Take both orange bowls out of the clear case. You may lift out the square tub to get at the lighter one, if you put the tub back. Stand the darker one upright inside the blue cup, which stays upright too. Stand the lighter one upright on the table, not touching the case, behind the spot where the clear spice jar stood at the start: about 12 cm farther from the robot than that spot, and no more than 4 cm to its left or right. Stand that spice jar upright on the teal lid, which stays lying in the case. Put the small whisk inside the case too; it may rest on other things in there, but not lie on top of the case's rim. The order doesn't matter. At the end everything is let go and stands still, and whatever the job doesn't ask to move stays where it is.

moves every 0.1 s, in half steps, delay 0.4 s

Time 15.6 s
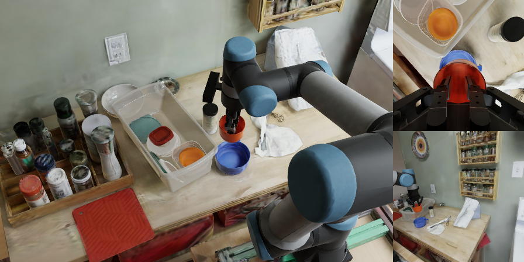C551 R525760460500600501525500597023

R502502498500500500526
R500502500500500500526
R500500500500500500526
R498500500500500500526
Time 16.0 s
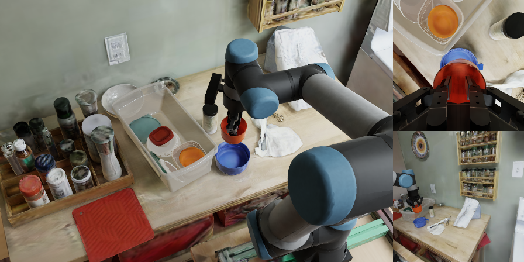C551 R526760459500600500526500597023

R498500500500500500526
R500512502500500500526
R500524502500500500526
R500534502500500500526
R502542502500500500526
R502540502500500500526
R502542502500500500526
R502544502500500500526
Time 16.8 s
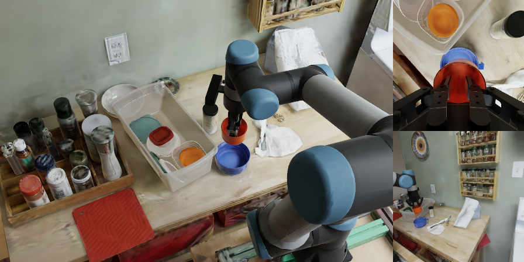C551 R526761459500600500526500597023

R502548502500500500526
R502550502500500500526
R502544502500500500526
R502544502500500498526
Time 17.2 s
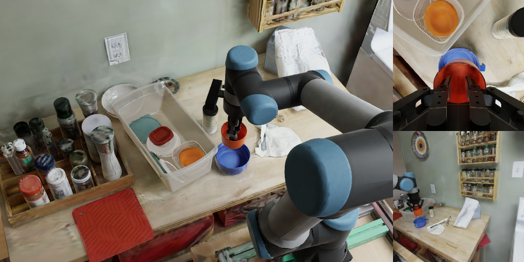C551 R527766460500600500526500597023

R502544500500500498526
R502546500500500500526
R500550500500500500526
R500550500500500500526
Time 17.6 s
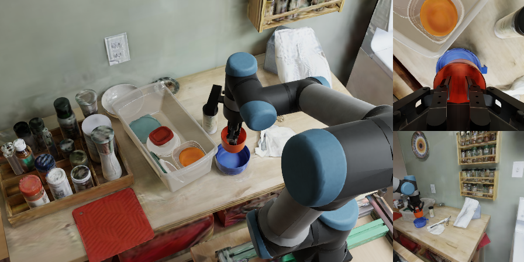C551 R527771460500600500526500597023

R500550500500500500526
R500550500500500500526
R500550500500500500526
R500550500500500500526
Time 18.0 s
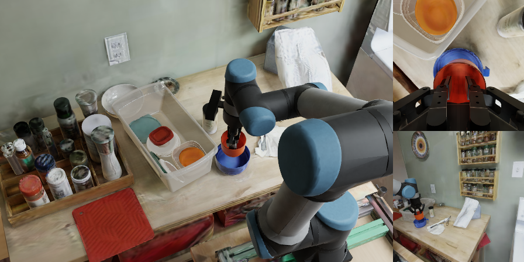C551 R527777460500600500526500597023

R500550500500500500526
R500544500500500500526
R500538500498500500526
R500528500498500500526
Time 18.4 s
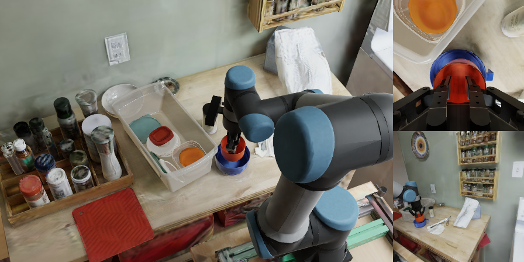C551 R527783460500600501526500597023

R500520498498500500526
R500512500500500500526
R500508500500500500526
R500504500500500500496
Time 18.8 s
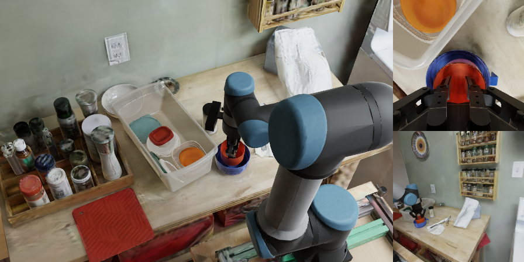C551 R527788460500600500526500597023

hold
hold
hold
hold
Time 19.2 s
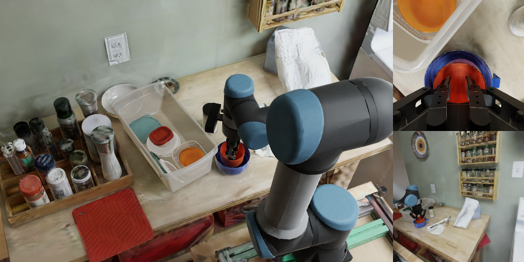C551 R527790460500600500526500597023

hold
hold
hold
hold
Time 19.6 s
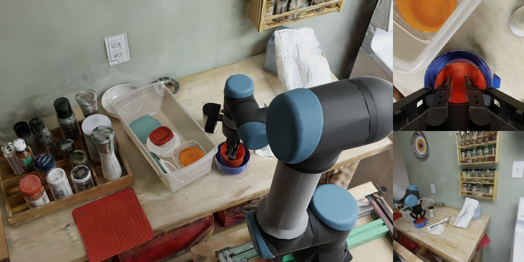C551 R527790460500600500526500597019

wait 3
R500488500
R500476500
R500464500
R500456502
R500450502
R500454504
R500452504
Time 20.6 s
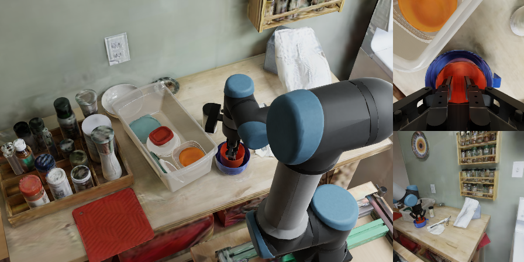C551 R527790460500600500526500597019

R500452504
R500450504
R500448504
R500446504
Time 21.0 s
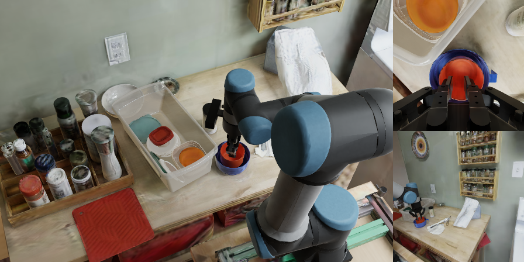C551 R527785459500600500526500597019

R500452504
R500452504
R500452504
R500450504
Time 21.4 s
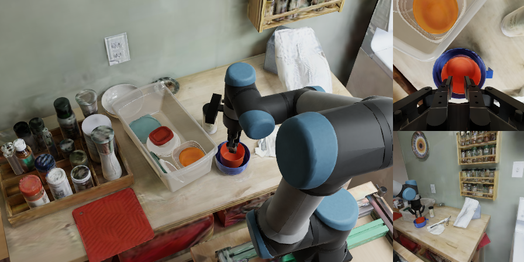C551 R527779459500600499526501597019

R500448504
R500446504
R500450504
R500462504
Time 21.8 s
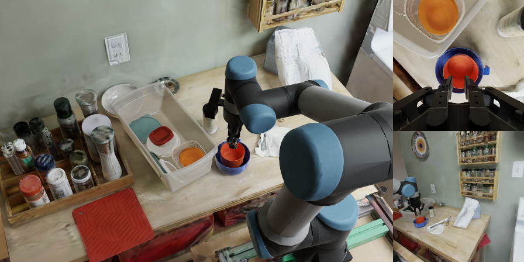C551 R527774459500600499526501597019

R500474504
R500484504
R500490504
R500494502
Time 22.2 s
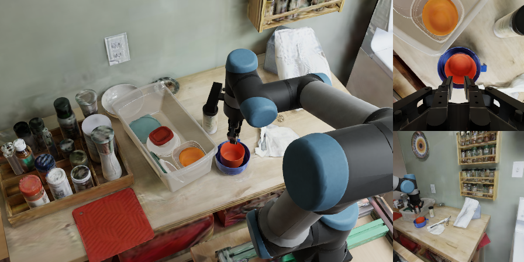C551 R527768460500600499526501597019

hold
hold
hold
hold
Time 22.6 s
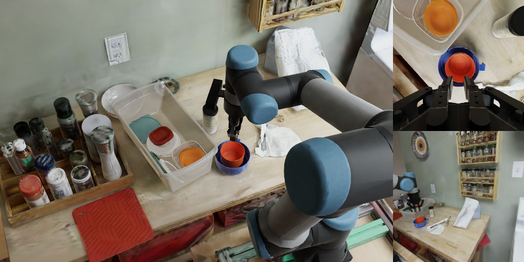C551 R527766460500600500526500597019

hold
R496502504500502500500
R489498513500508500500
R475494526500518500500
R460488542500528500500
R444484559500540500500
R426482573500550500500
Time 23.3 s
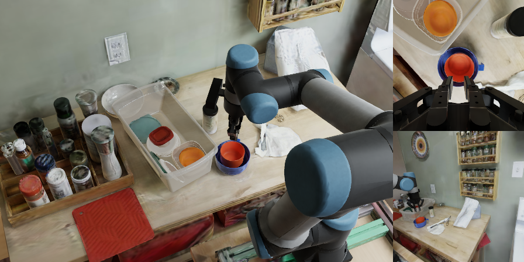C551 R527765460500600500526500597019

R411482586500558500500
R398486592500562500500
R388492593500566500500
R382498591500566500500
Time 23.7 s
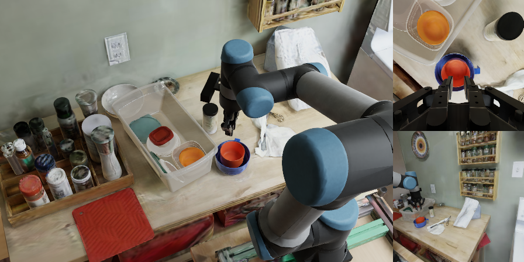C551 R524764464500600500534500594019

R381504584500564500500
R384510577498560500500
R393514566498554500500
R410514553498546500500
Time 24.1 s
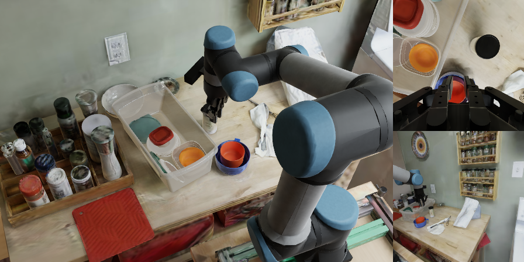C551 R512762475500600501558500581019

R432514537500534500500
R454510521500522498500
R473508511500512498500
R483504504500506498500
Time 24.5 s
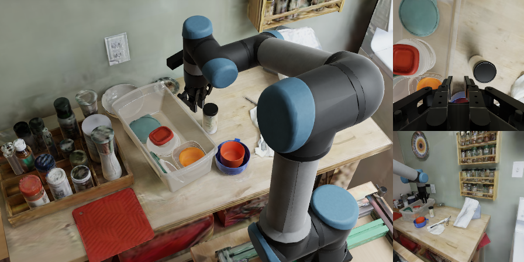C551 R499762485500600500577500564019

R492504501
R494502499
R496502500
R496502500
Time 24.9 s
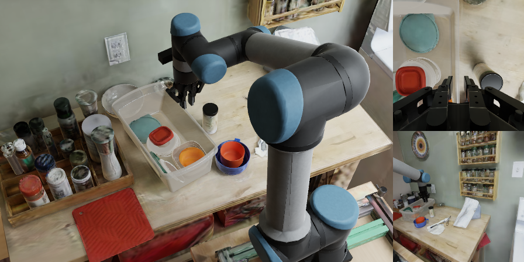C551 R492763489500600501584500555019

R498502498
hold
hold
hold
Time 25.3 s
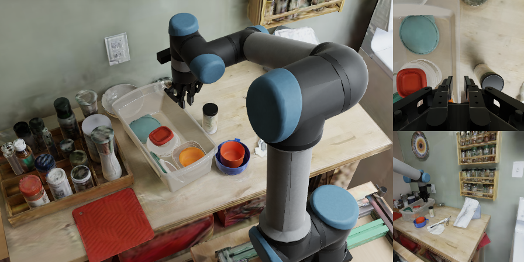C551 R491764489500600501584499554019

hold
R502512500500500500513
R502524500500500500513
R502536500500500500513
R502544500500500500512
R502550500
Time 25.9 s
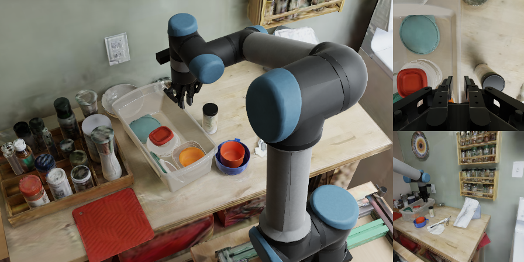C551 R491764489501600501584499554019

R502550500
R502544500
R502538500
R502528500
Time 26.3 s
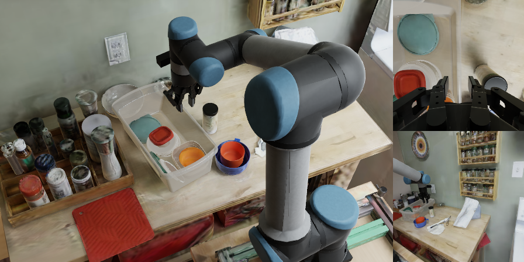C551 R491767489501600501584499554032

R502520500
R502514500
R502508500
R502506500500500500468
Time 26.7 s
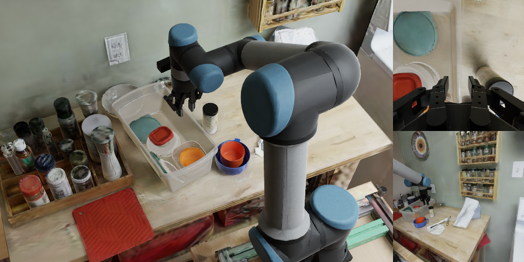C551 R491772489501600501584499554032

R502504500500500500468
R502502500500500500468
R502500500500500500469
R500500500500500500484
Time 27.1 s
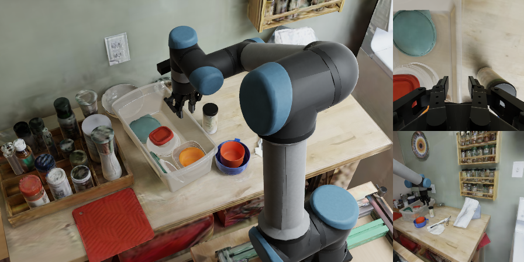C551 R491774489501600501584499554032

R500498500500500500489
R500498500500500500489
R500498500500500500489
hold
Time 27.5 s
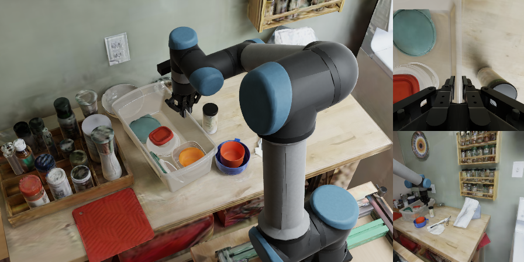C551 R491775489501600501584499554011

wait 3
R501498490500504500490
R502500480500506500490
R503500470500508500490
R502500462500510502490
R499500468500508502490
R498500476
R498500484
R497500490
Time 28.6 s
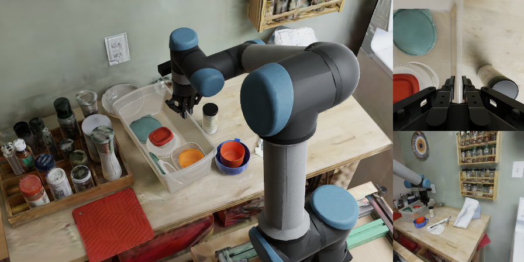C551 R492775488501600500585499553011

R497500494
R496500496500500500521
R496500498500500500521
R498500500500500500521
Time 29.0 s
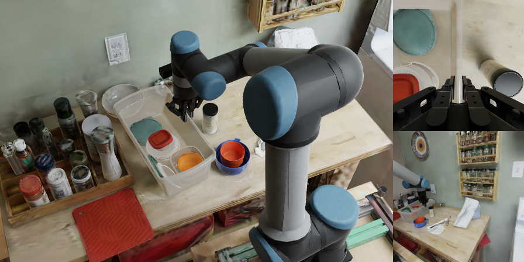C551 R492775484500600500587500550011

R498500500500500500521
R500500502500500500511
hold
hold
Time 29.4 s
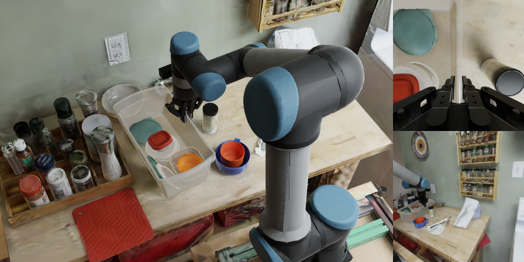C551 R492775484500600500587500550011

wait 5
R502488502
R502476500
R500464500
R500454500
R500450500
R500446500
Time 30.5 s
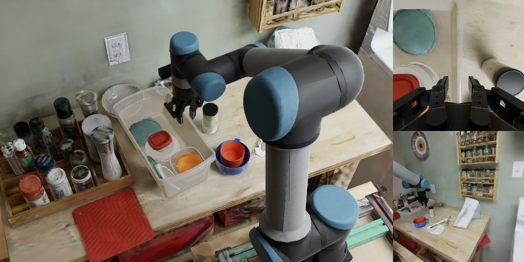C551 R492774484500600500587500550032

R500446500
R500454500
R500466500
R500476500
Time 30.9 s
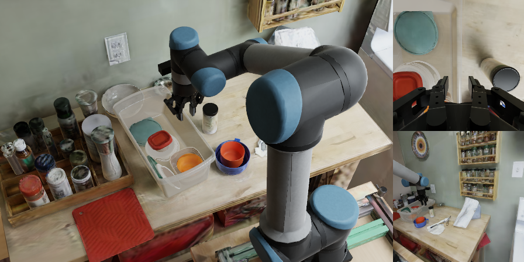C551 R492770484500600500587500550032

R500484500
R500490500
R500492500
R500494500
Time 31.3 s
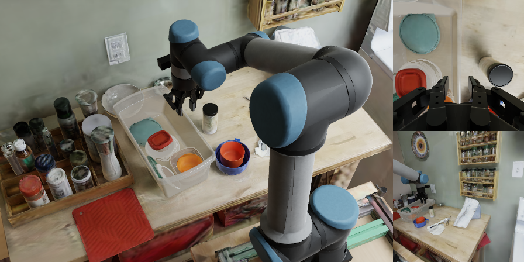C551 R492765484500600500587500550032

R500496500
hold
hold
hold
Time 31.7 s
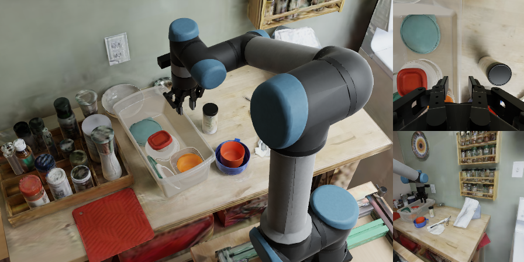C551 R492764484500600500587500550032

hold
hold
R499502490500494498500
R495504465499478494500
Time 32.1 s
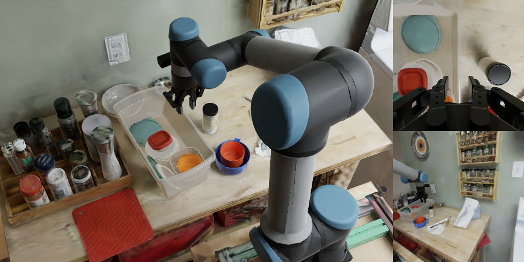C551 R492763484500600500587500550032

R489508431497456490500
R487512392495430485500
R488516360494410481500
R492518342492396477500
R498518341490394477500
R502516356490402479500
R505512386492422483500
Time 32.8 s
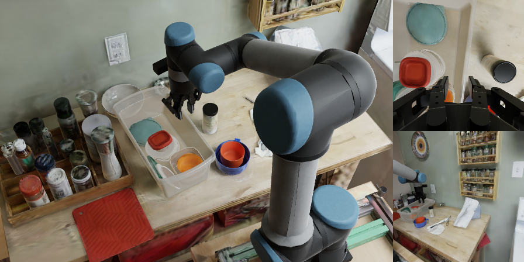C551 R491764477503600500578497562032

R506510422493448487500
R505506452497468492500
R503506472498484496500
R502504484498492498500
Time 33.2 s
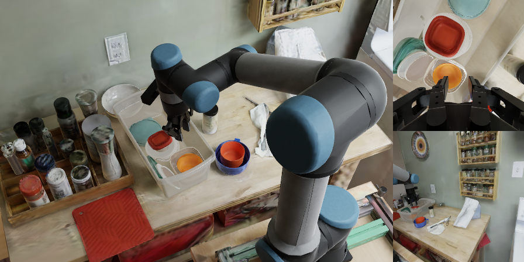C551 R490765461511599500550494587032

R501504490
R501504492
R503504494
R502502496
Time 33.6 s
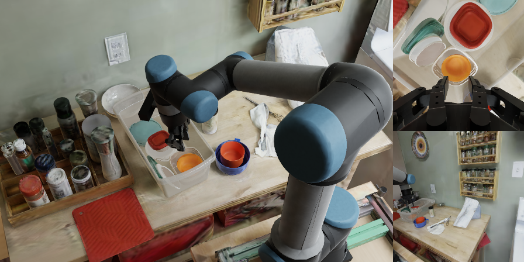C551 R490766453516599501530494595032

hold
hold
hold
hold
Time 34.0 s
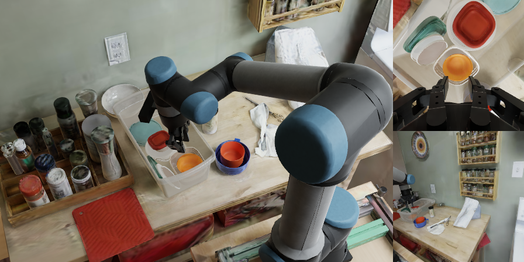C551 R490766452516599501529495596032

hold
R500512500500500500488
R502524500500502500488
R504534498498502500488
R506544499
R506548499
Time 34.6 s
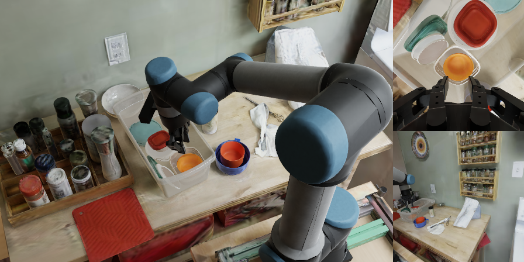C551 R490767451516599500528495596032

R508550499496502502500
R508552499
R508552499
R508554497
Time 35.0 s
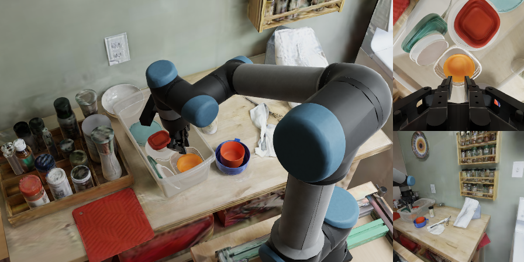C551 R491770451516599500529495596020

R508554497496502500500
R508554497
R508552497
R508552499496502502500
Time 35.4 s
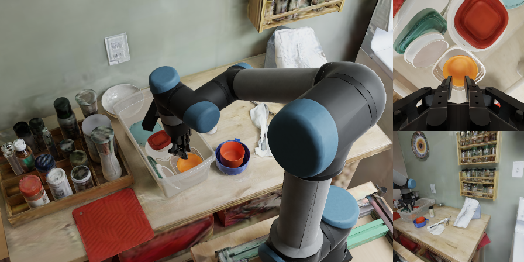C551 R492775451516599499529497596020

R506552499
R504550498496502502500
R502548496494502501500
R499538492488502503500
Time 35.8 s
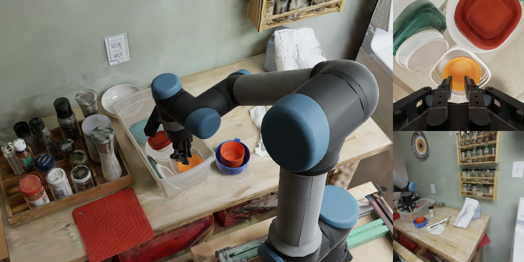C551 R493781450516599497530498595020

R497530490483502504500
R495520485479502506500
R493512485477502508500
R491506485477502508500
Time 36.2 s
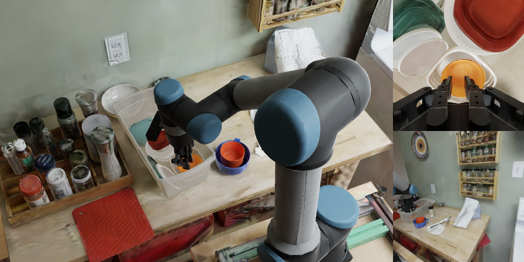C551 R493787450515599496531500595020

R489504485477502508500
R493502489481502506500
R495502493487502505500
R499494508504500498500
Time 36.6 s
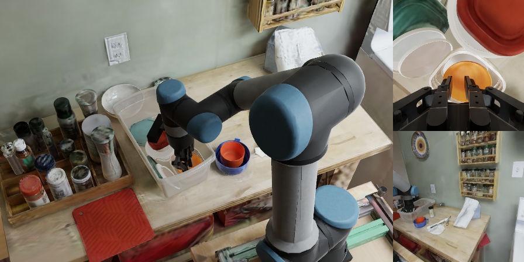C551 R493789448513599489531507595020

R504484519519498494500
R508482525525498490500
R509478531535498489500
R511480535539498488500
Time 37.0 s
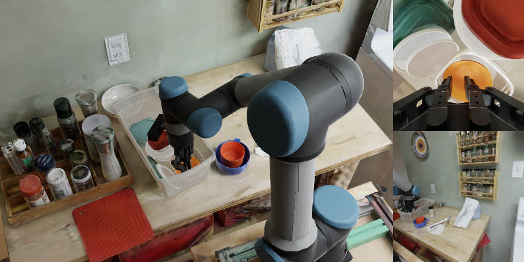C551 R492790446510597480531516594020

R510482537546496487500
R512482539548496485500
R512486543548496487500
R513492546546496487500
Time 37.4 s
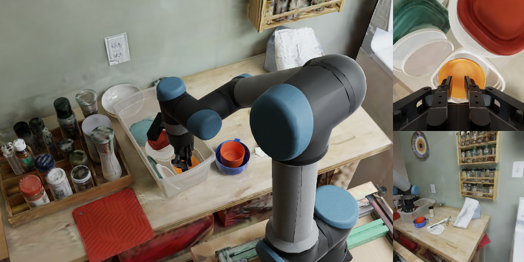C551 R493788448513599489531507595020

R510496537533498489500
R508506525523498492500
R505516515513500495500
R501526506506500499500
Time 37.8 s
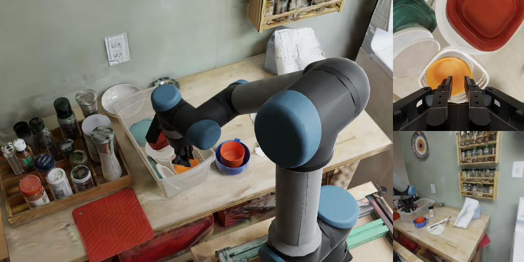C551 R494786453519598508529487595020

R500532502
R500532500
R500530500
R500522500
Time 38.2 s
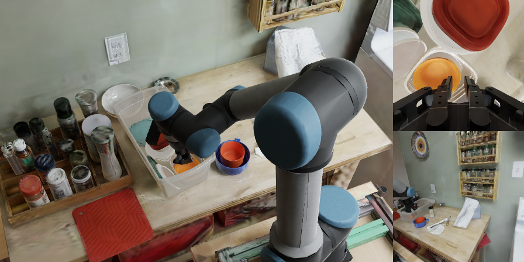C551 R495786456522596518528476593020

R500514500
R500510500500500498479
R500506500500500498479
R500504500500500498479
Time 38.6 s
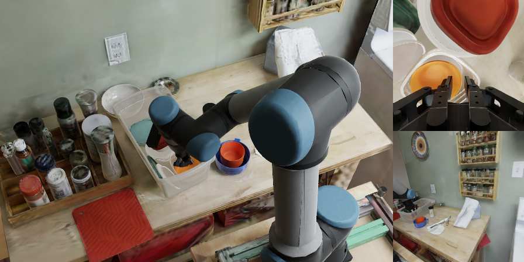C551 R495789457522596520528475593020

R498502500500500500481
R498502500500500500488
R498500500500500500488
R498500498500500500488
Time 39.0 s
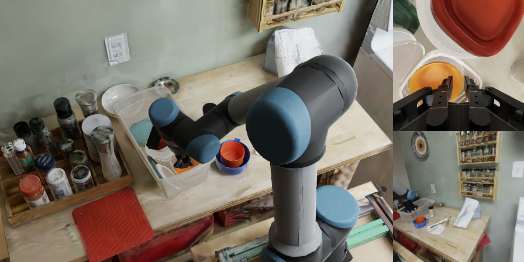C551 R495791457522595520528474593016

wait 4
R500488500
R500476500
R500466500
R500460502
R496454502500500502489
R494450501500500502490
R492448501500500502491
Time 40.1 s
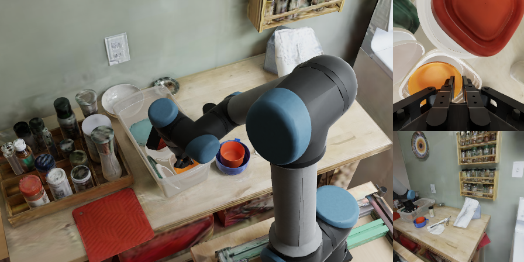C551 R495790457523595520528474592012

R490446501500500502492
R490448501500500500493
R490446501494500503495
R490446501487500505500
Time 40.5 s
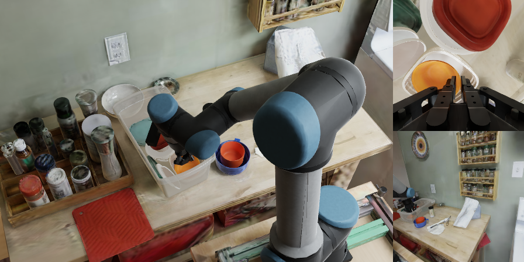C551 R495786456523595520528474593007

R492444503479502508500
R492448503479502508496
R493448505475502508496
R493446505475502508496
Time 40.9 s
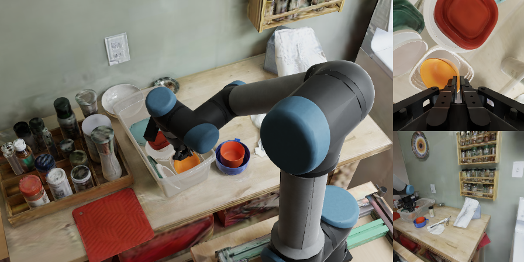C551 R494780456523596519528475593004

R493444505473502509496
R495448506475502510496
R495448506475504510496
R495446506475504510496
